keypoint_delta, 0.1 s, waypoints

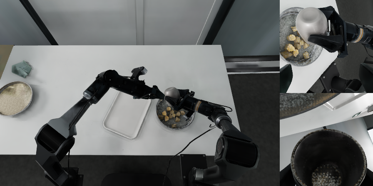R 146 778 340, -77 33 54, -64 -43 -64, 75. L 51 681 292, 77 63 -6, 58 -75 -32, 93. Camera 926, -1 91 41, 100 1 0

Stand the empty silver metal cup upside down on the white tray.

R482459460471472477527532516 L500500500503496499498504501
